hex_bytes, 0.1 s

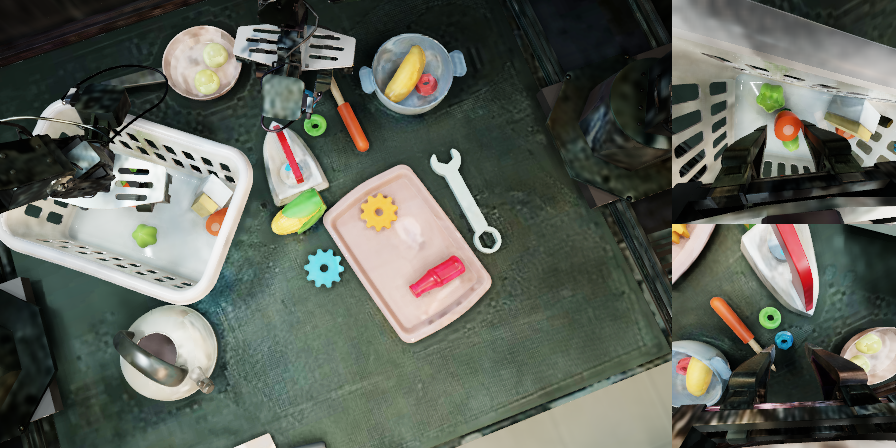R -53 660 322, -3 99 -17, -99 -1 11, 45. L -279 660 162, 0 99 13, 100 1 -5, 47. Camera 701, 0 98 19, 100 0 0

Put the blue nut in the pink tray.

7FE7FF82E7F780680847C8008008008008008003B4
